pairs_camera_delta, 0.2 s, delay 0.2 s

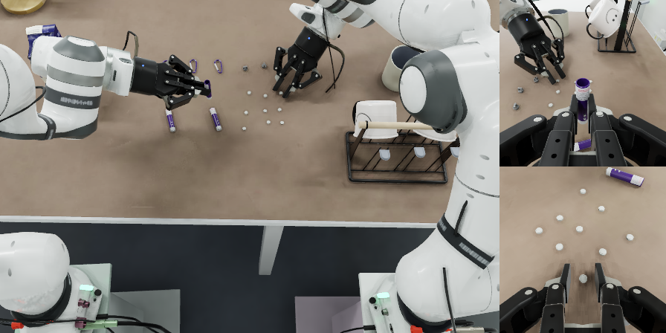R 82 -195 1162, -51 78 36, -74 -61 27, 29. L -102 -173 1020, 91 13 40, 5 91 -40, 12. Camera 998, 1 -40 -91

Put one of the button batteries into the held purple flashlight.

R: position x=+0 y=-2 z=+0 rotation rx=+0.2 ry=+0.4 rz=-0.1 grip=-29 | L: position x=+0 y=+0 z=+0 rotation rx=+0.0 ry=+0.0 rz=+0.1 grip=-12
